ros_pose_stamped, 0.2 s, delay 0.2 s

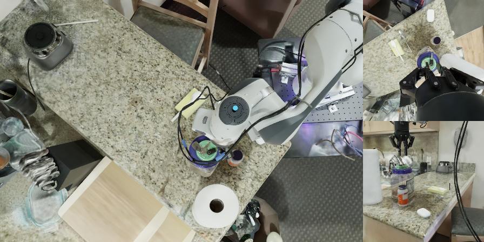R 476 330 259, 2 0 -100, -37 93 0, 31. Camera 601 573 1401, -1 -27 -96, -100 4 0
pose: {position: {x: 0.4760, y: 0.3301, z: 0.2587}, orientation: {x: -0.187, y: 0.982, z: 0.000, w: 0.009}}
gripper: {position: 0.0313}

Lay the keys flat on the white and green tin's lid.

pose: {position: {x: 0.4471, y: 0.2982, z: 0.2996}, orientation: {x: -0.192, y: 0.981, z: -0.003, w: -0.002}}
gripper: {position: 0.0751}
